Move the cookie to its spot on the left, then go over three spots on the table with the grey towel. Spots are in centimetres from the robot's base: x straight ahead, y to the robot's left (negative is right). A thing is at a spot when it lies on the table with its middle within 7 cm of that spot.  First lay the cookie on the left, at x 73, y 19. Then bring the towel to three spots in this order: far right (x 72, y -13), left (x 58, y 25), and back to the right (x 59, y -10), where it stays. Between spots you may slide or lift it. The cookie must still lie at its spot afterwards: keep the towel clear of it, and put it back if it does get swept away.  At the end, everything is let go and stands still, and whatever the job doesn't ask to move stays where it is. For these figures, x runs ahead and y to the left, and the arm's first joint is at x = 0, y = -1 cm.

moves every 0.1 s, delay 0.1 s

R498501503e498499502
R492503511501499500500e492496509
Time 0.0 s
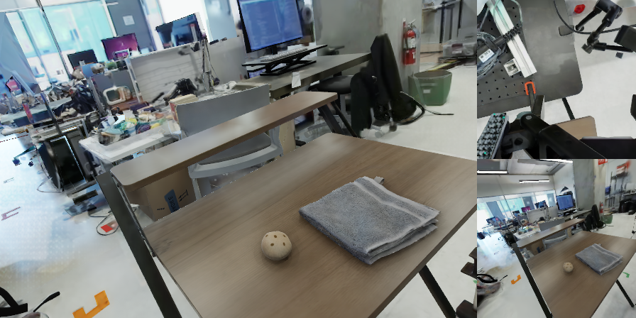C523 R550484283497594465412481457088e646399236

R483508523503498501500e482491519
R473514539504496501500e469487533
R463521555505493500500e454484548
R453529568506491500500e440484563
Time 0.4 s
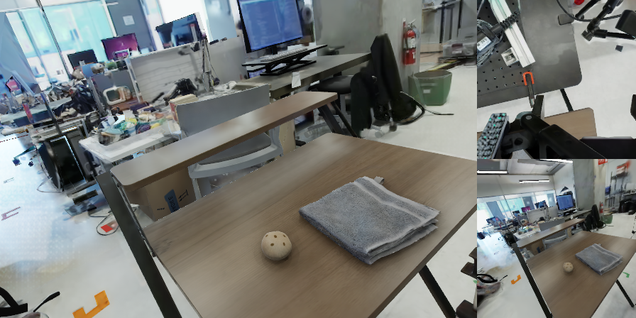C523 R546486289495595469413481455088e643398239

R444539579507490500500e428488575
R439552587507488499500e419495583
R436564590508487499500e413506588
R435576591508485499500e410518589
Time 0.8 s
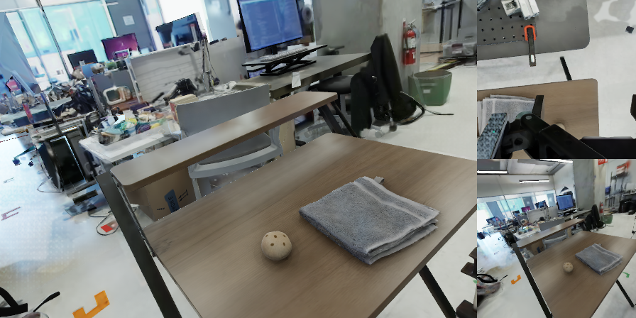C523 R533497310495597478417484447088e627395255

R451558566506489498500e432518567
R453565564506488498500e433528564
R454571566508487499500e434537561
R453582571510485500500e432547563
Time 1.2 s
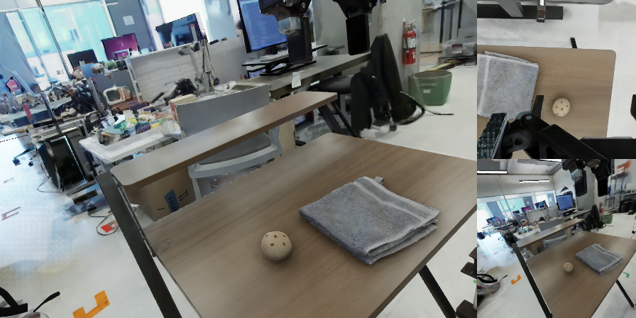C523 R519517329498599485423489437088e607400275

R457593570509484500500e432556562
R461597563509484499500e436562558
R467592554508485499500e443563549
R472580544507486499500e453558539
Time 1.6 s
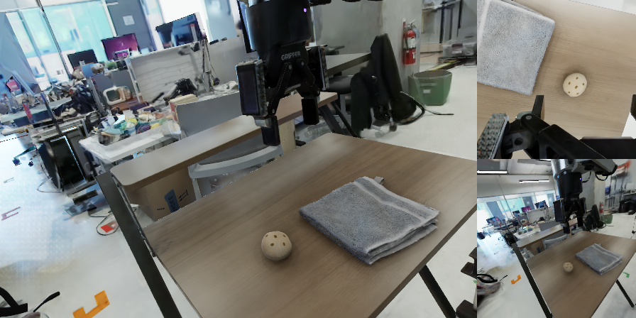C523 R510543347499600494433495426088e590412290

R476562535506488499500e464549528
R481540526505491499500e475535518
R485520519504494500500e485522510
R489506514503496500500
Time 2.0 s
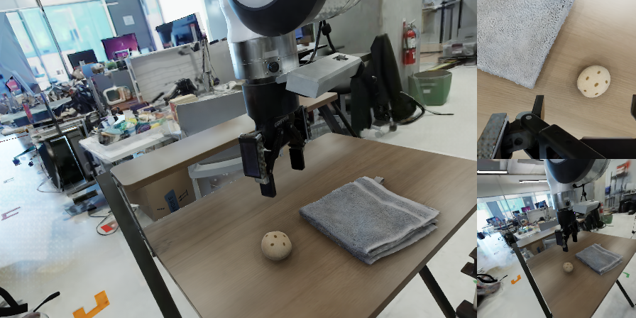C523 R505563354500600498440498420088e580425299

R492499511503497500500
R494498510502497500500
R495499508502497500500
R496500508502498499500
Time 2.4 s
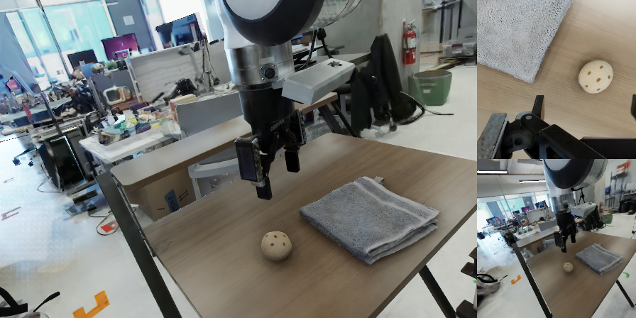C523 R504563355499600499441499419088e579426300

R497501506
R497502504
R498502502
hold
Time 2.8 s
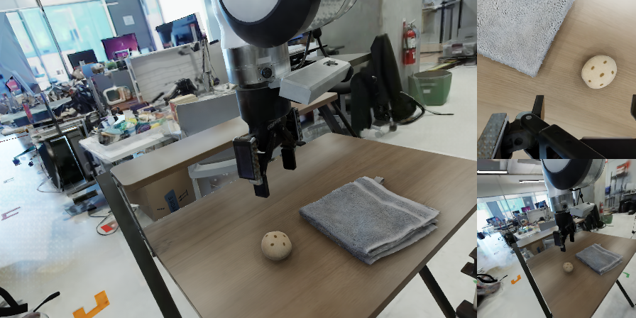C523 R503563357500600500443500418088e579427300

hold
R502499499
R502498499
R502498498
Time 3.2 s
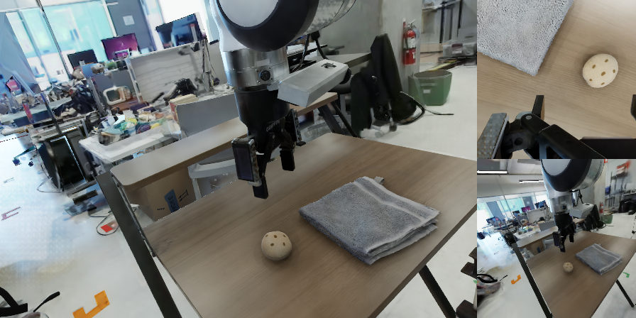C523 R502564358500600501443500418088e578428300

R501498499
R501498499
R501498499
R501499499
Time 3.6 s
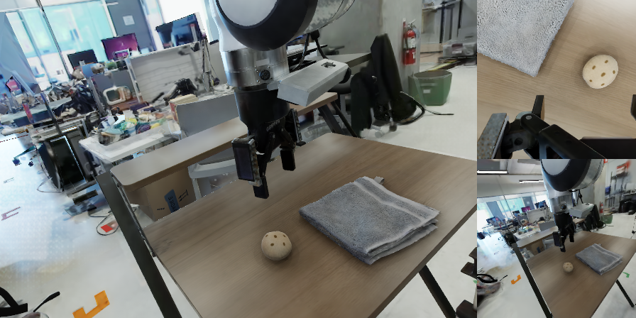C523 R502564357500600500443500418088e578428300

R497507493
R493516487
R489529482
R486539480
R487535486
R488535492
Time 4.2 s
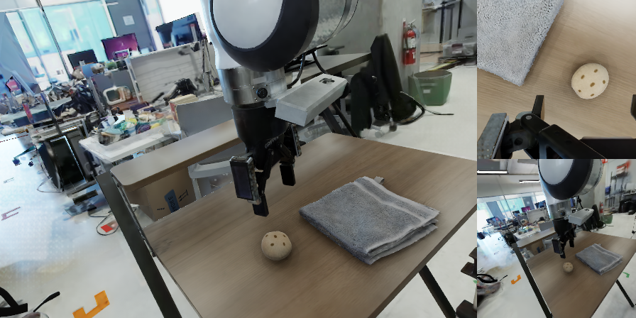C523 R501570352502600499443500418088e575430300

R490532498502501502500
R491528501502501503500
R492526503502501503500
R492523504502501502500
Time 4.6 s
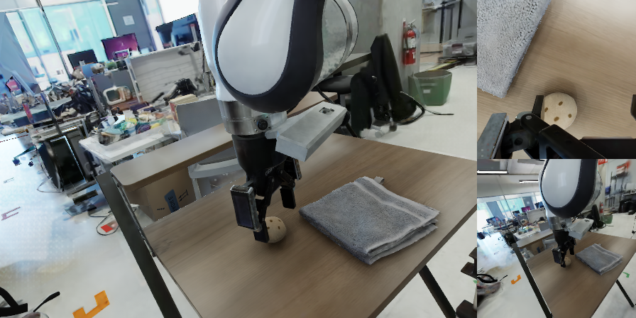C523 R500578349502600499443500418088e572435301

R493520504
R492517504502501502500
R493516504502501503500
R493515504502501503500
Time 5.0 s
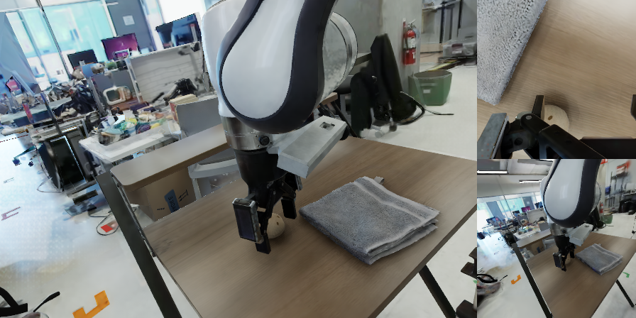C523 R499583349502600499444500417088e571439302

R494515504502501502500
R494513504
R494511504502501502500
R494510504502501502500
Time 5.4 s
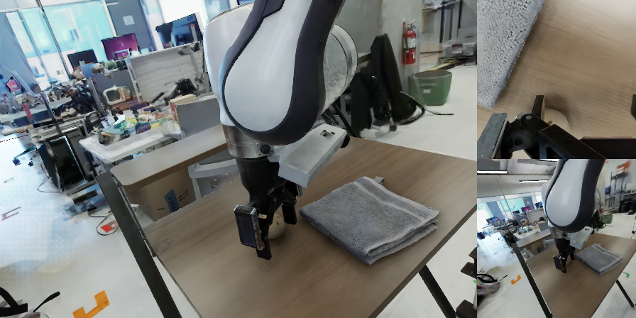C523 R499585349502600499444500417088e570441302

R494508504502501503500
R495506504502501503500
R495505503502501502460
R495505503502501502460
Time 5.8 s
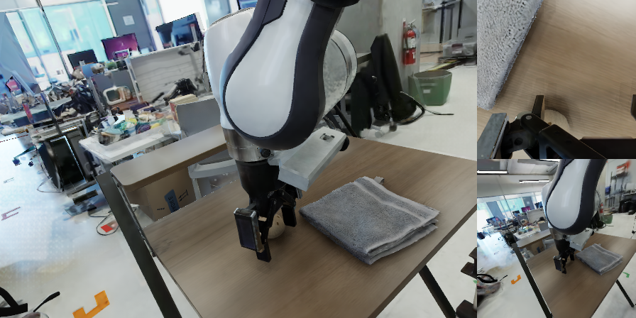C523 R499586349502600499444500417087e569442302

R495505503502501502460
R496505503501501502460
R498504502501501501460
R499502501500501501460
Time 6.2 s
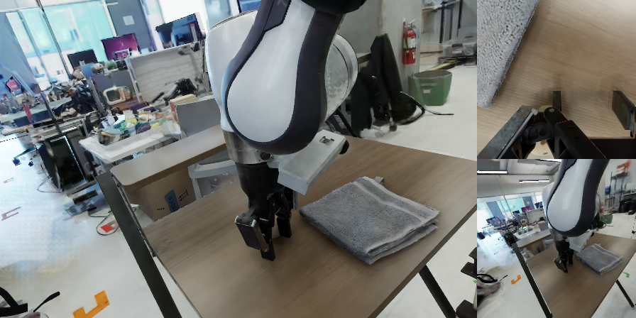C523 R498587350501600500443500418052e569442302

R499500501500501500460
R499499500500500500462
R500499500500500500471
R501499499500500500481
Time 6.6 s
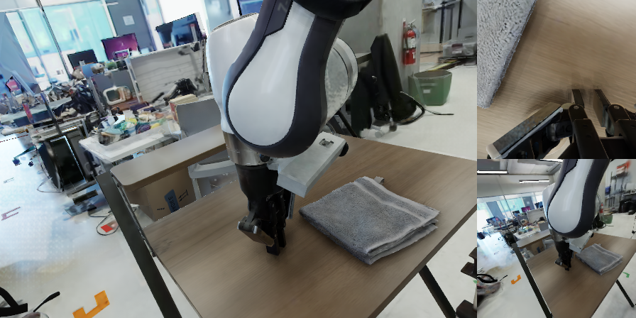C523 R498588350500600500443500418014e569443303

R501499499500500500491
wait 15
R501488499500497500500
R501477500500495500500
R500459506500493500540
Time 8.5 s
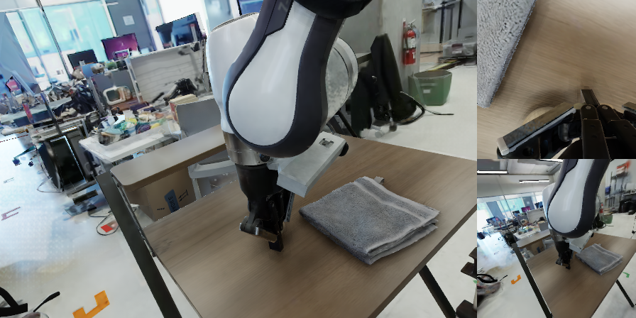C523 R498588350500600500443500418000e569443303

R501446512499491499540
R503453517498491499540
R506467519497491498540
R506482518497492499540
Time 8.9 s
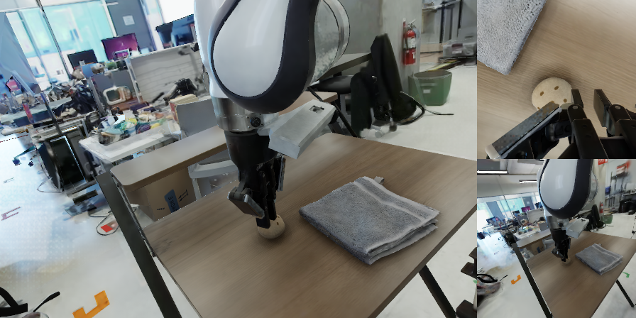C523 R496574354499600503448502415025e572436301

R504494515497493499540
R500498512497494499540
R497499507496495499540
R495499507496495499532
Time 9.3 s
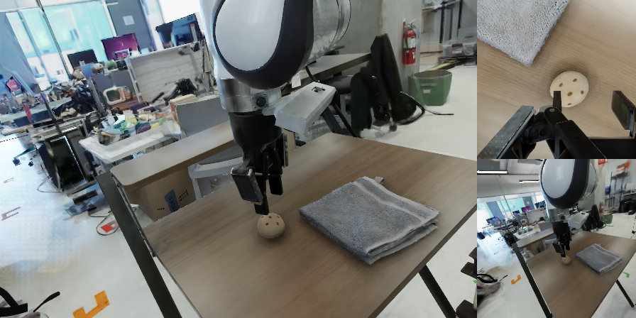C523 R498571359500600503451503413061e574434302

R494501508496494500523
R494502511497494500514
R494503512497493500505
R495504510497494500500
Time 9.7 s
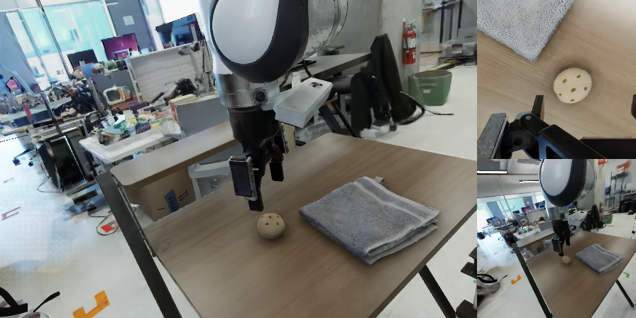C523 R498570361500600503454503411088e575434303

R494505507496495500500
R494505505496496500500
R494505503496497499500
R494504503497497500500
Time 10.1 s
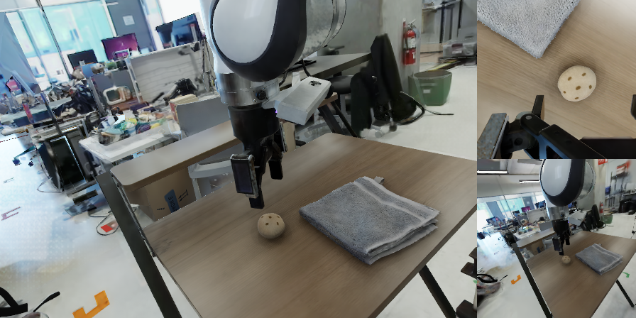C523 R498570362500600503456502410088e575435304

R494504503497497500500
R495504504498498500500
R496503504
R497501503
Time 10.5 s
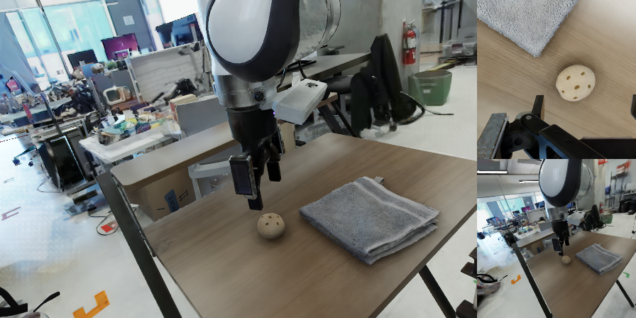C523 R497571362500600501457501410088e575436305

R498500501
hold
R500499498
R501499498
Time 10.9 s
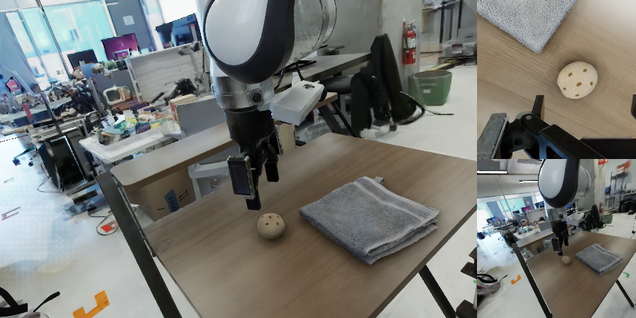C523 R497571363500600500458500409088e575438306

R501499499
R502499499
R502499499
R502499499
R502499499
R502499499
R502507500
R502515502
R502525502
R501531503
R498530506
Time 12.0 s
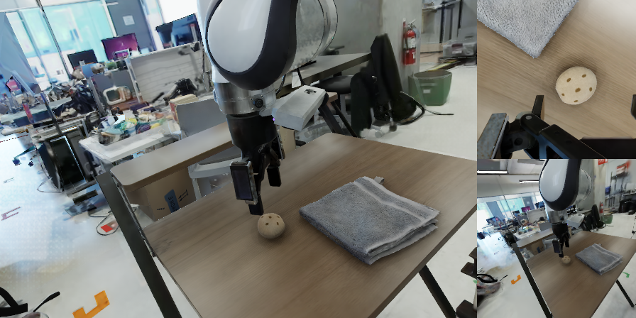C523 R497573362501600499458500409088e574439306

R495527508
R493522510
R493518510
R493516510
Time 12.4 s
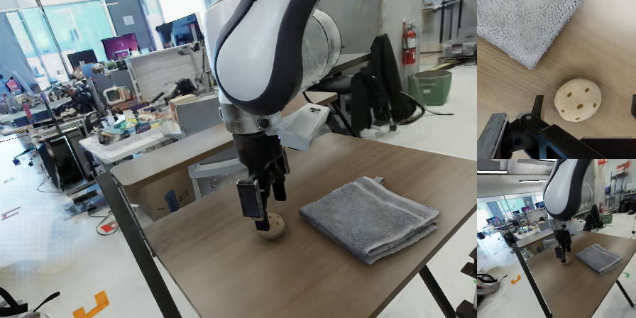C523 R499582361502600498458499409088e573443308

R493512509
R494512509
R494512509
R494513509
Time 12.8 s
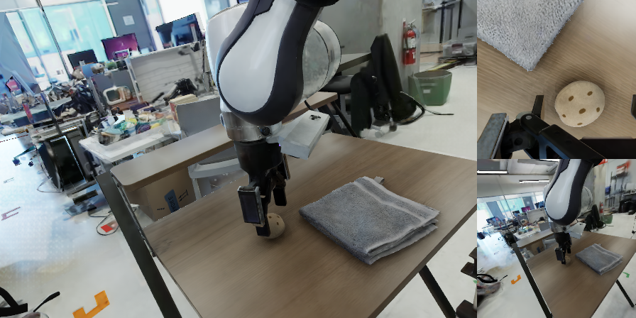C523 R498584361502600498458499409088e572446308

R494512509
R494510509
R494507509
R494506508502500502460
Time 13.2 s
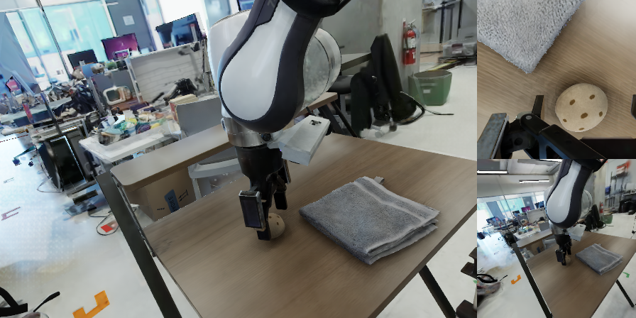C523 R498586362502600498458499409088e572447309

R494505508502500502460
R495504507502500501460
R497503504501500501460
R498502502501500500460
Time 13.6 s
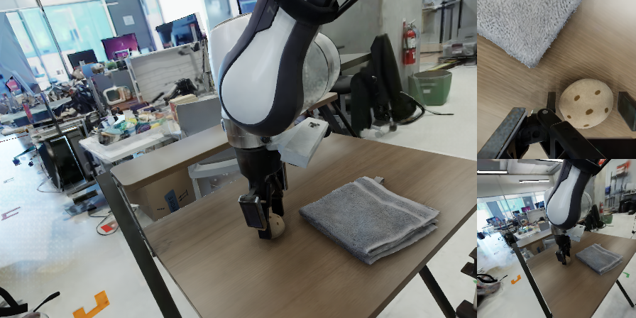C523 R497587363500600499458500409061e571448309

R499501500500500500460
R499500499500500500460
R500499499500500500460
R500499499500500500460
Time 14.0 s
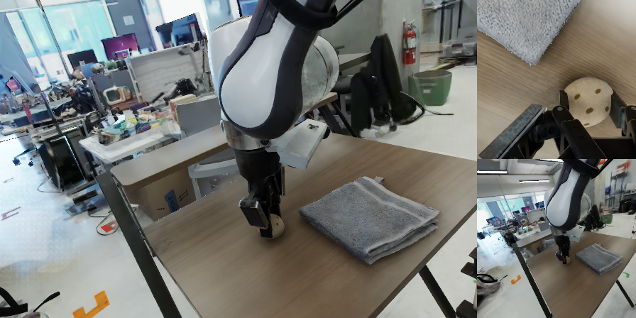C523 R497588364500600500458500409044e571449309

R501499499500500500460
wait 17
R500488500
R499477501
R490463512
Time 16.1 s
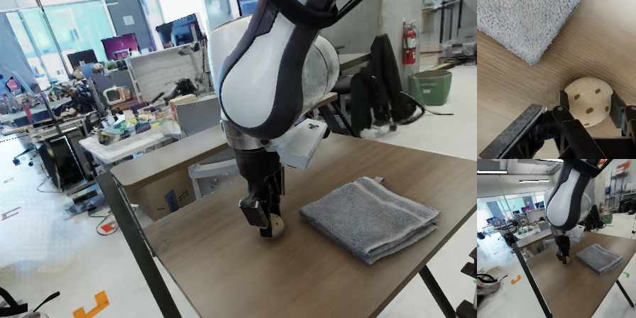C523 R496587364500600501458500409044e571448309

R483452521
R476461529
R470475536
R472492533
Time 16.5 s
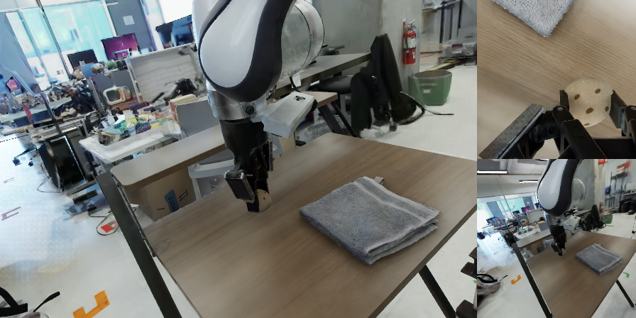C523 R492575369500600502457502410044e572446308

R472512532
R473525531
R476528527
R479530523
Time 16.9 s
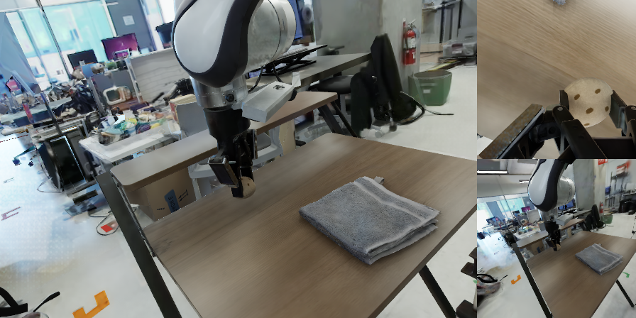C523 R487572376500600502458502409044e570452309

R483528518
R485525515
R487520511
R489517509
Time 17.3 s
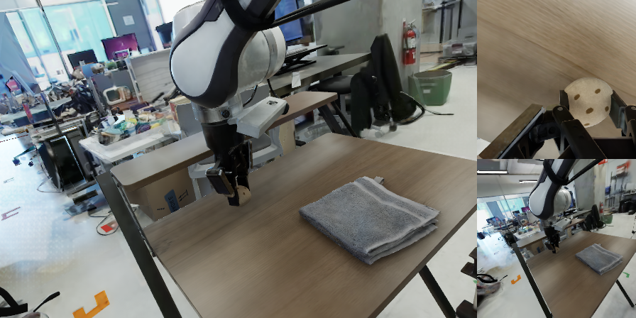C523 R483579381501600501458502409044e568464311

R491515507
R493514506
R494514505
R495512504
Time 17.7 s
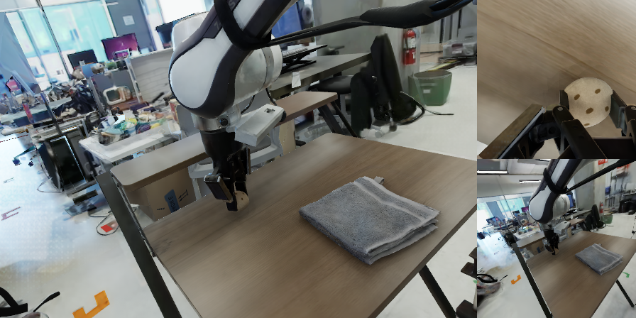C523 R482583382500600502458502409044e567470312

R496511503
R496510503
R497508503
R497507503
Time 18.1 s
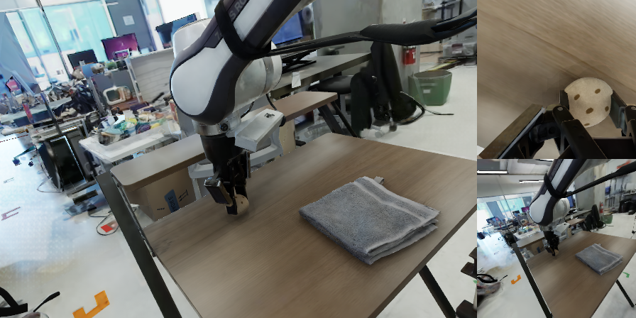C523 R481585382500600502458502409044e567474312

R498506503498500500540
R498505502498500500540
R498504502498500500540
R498504502498500500537
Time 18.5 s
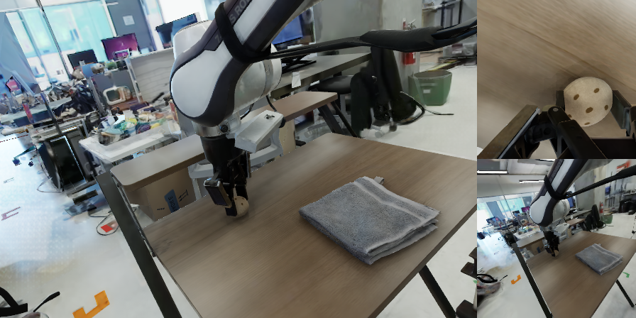C523 R481586382501600501458501409055e567475311

R496502504499500501528
R493497507501500502519
R492492508501500502510
R493489507
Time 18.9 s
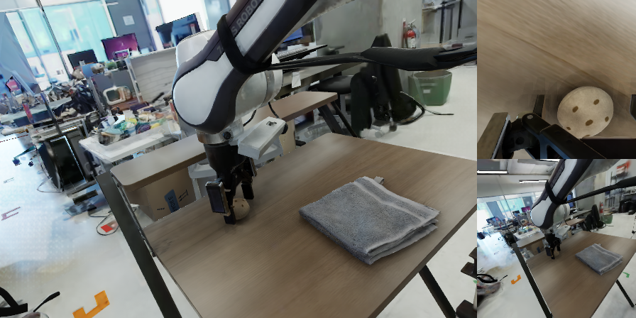C523 R482589381502600499458500409087e567478311

R495491505
R497495502
hold
R500502498
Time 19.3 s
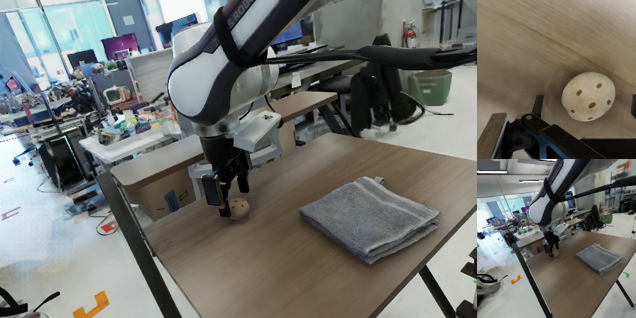C523 R480586383500600500458500409088e567479311

R501502499
hold
hold
hold
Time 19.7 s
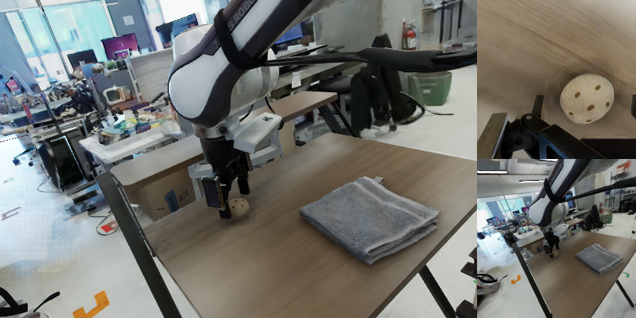C523 R480587383501600500458500409088e567479311

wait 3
R501488500
R501477500
R508458497500499500500
R516441494500498500500
R531444487499497499500
R543453481499497499500
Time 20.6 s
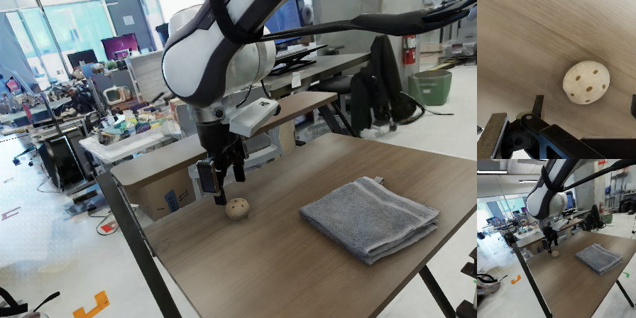C523 R480577385499600501459500409088e568471312

R552465476499497498500
R559478472499497498500
R563486469499497498500
R564489468500497499500
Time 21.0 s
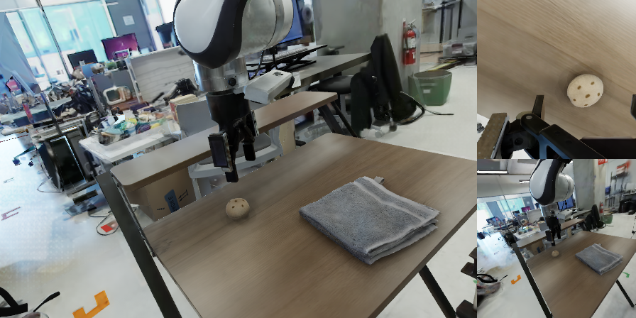C523 R489568383499600500461500408088e573452312

R564490468500497499500
R565489468500497499500
R564487469501497499500
R564487470501497500500
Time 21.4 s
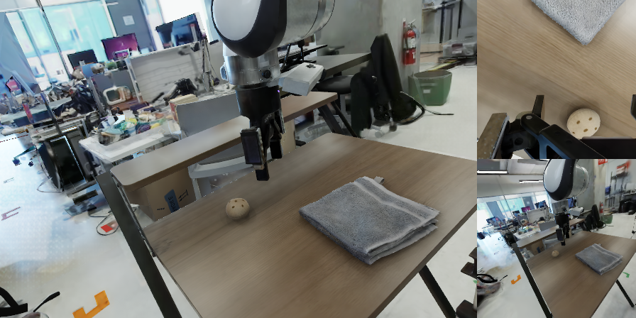C523 R503567378500600499463499407088e579439311

R564486470501497500500
R563487471501497500500
R562487471501497500500
R558488472501497500500
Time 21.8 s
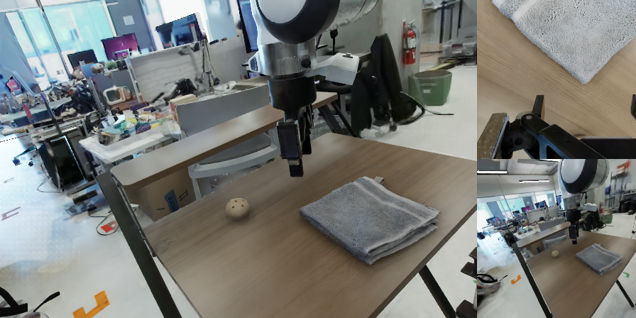C523 R515565373500600499465499406088e585430309

R553488474501497500500
R546489477501497500500
R540490479502497500500
R534491481
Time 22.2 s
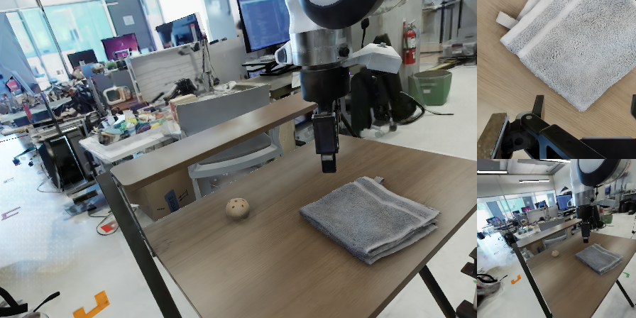C523 R529564369500600498468499405088e591422306

R530492483
R526493486
R524494487502498500500
R523494489
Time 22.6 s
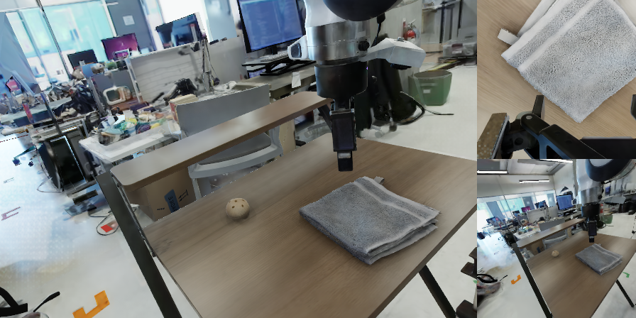C523 R534563366500600499470499405088e594419304

R523494489
R523494489501498500500
R522494489
R519495490
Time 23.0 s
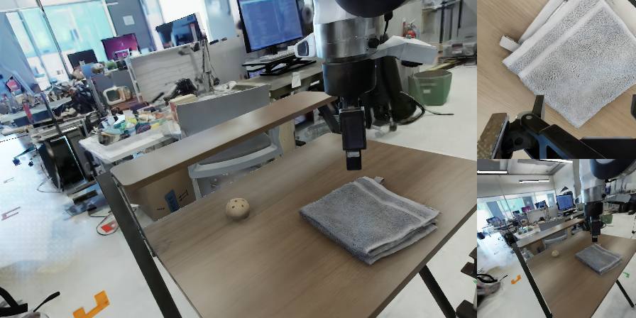C523 R536562365500600499471499404088e595418304

R516495491
R514495491
R513496491
R513496492
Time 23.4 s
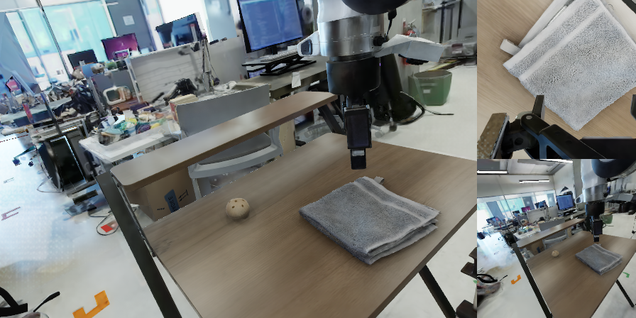C523 R538562365500600498472498404088e596417303

R513497492
R511499492
R508500493
R503501496
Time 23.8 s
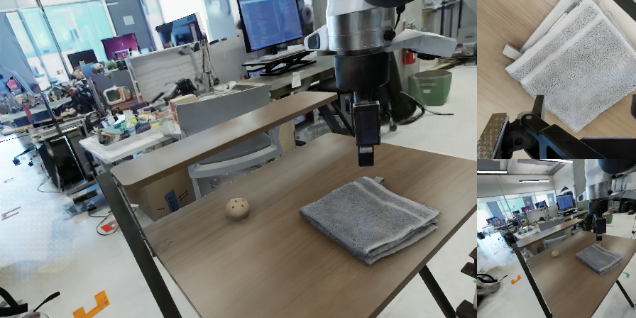C523 R540561364500600500473500404088e598415302

R500502498
R499502501
R498502502
R498502502
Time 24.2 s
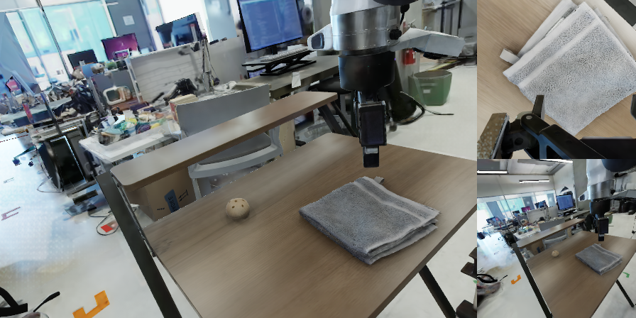C523 R541561363500600500473500404088e598414301

R498502502
R498502502
R498502502
R498502502
R498502502
R498502502
R499512503500501500460
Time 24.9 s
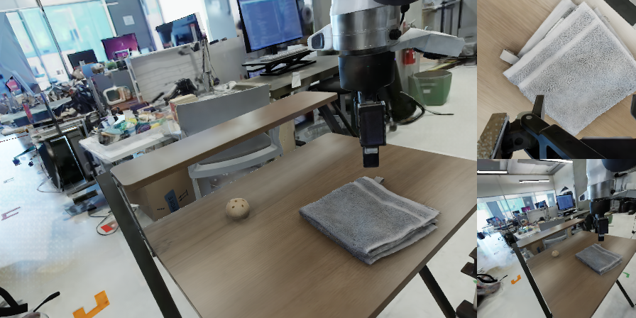C523 R541561363500600500472500404088e598414302

R499523504500503500460
R499533505500504500460
R500538506500504500464
R501538507500504499474
